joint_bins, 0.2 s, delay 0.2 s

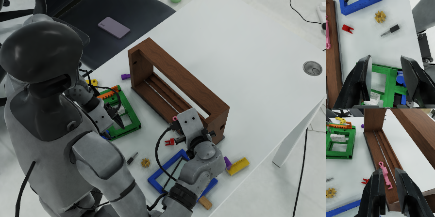R joints -6 -48 -8 -18 22 18 61, 267 -141 150, 43 78 -46, 90 -39 19, 16. L joints -81 60 -97 -57 -53 50 16, 146 8 82, 17 -57 -80, -92 20 -33, 39. Camera -168 -475 1054, 40 38 -84, 69 -72 0

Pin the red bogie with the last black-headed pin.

128 128 128 128 128 128 128 51 106 109 116 140 135 122 104 128
